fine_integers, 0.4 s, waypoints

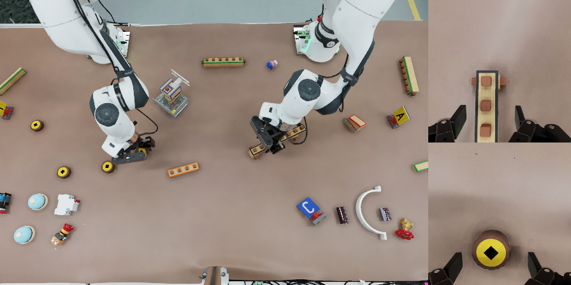R 518 -300 21, -1 -1 -100, 18 -98 1, 86. L 502 216 60, 11 -22 -97, -90 -44 -1, 66. Camera 861 37 1038, -35 -2 -94, -1 100 -2
51794,-29968,2100,31187,2794,-228,8598,50153,21649,5976,25402,-15858,3279,6614

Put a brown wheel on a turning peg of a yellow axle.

52566,-29379,1304,31271,2776,-75,8560,51078,21038,5080,25388,-15753,3364,6567
